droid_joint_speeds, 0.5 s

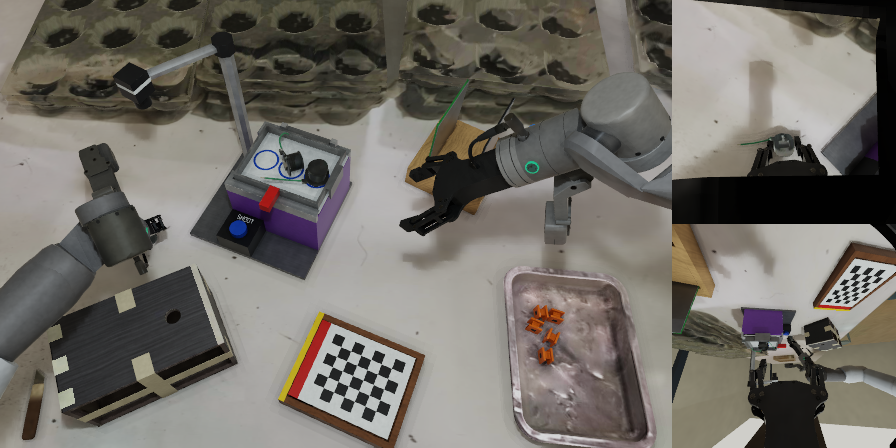R joints 92 54 -85 -95 -121 -42 -48, 472 -90 220, 18 65 -74, -96 26 -1, 71. L joints -53 52 60 -91 -122 24 72, 540 338 28, 48 24 -85, 44 -90 0, 40. Camera 125 21 752, 51 -1 -86, -3 -100 0

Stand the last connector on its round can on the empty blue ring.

[0.00, 0.00, 0.00, 0.00, 0.00, 0.00, 0.00, 0.00, -0.02, 0.02, -0.01, -0.03, -0.04, 0.00, 0.03, 0.72]
